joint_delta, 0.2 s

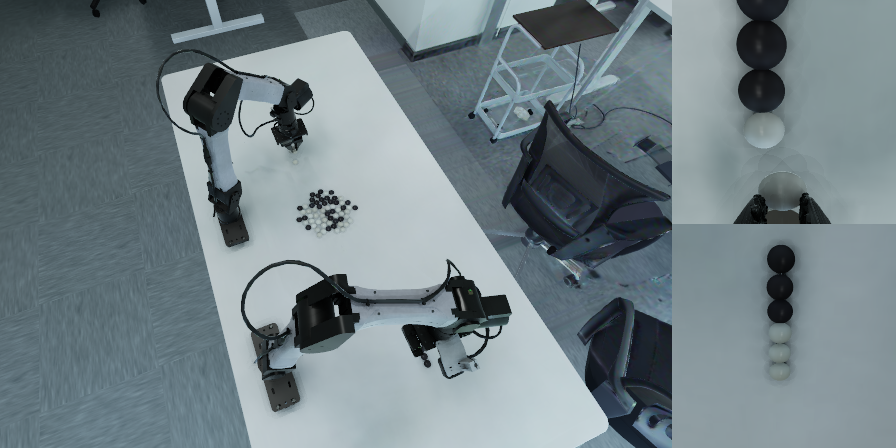R joints -14 113 96 -74 0 75, 359 -322 122, -1 0 -100, -100 0 1, 93. L joints 33 100 60 -46 0 -57, 260 398 38, 6 4 -100, 100 0 6, 15. Camera 88 -423 994, 18 46 -87, 93 -37 0

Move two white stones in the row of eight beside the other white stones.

R500500500500500500501 L498517502497500498497
